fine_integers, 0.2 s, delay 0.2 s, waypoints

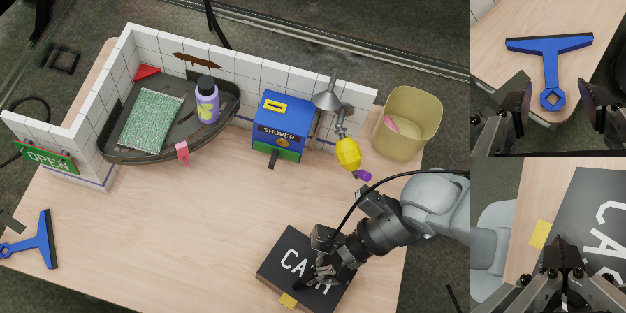R 286 25 58, -51 50 -70, 85 17 -50, 0. L 172 603 50, 41 -58 -70, -82 -58 0, 43. Camera 83 78 994, 41 14 -90, 32 -95 0
28589,2541,5814,-16406,-16819,-25,0,17231,60265,5029,23210,-12022,9682,4348

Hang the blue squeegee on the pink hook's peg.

28589,2546,5816,-16574,-16805,-41,0,17783,59749,4394,23219,-11976,9643,4359
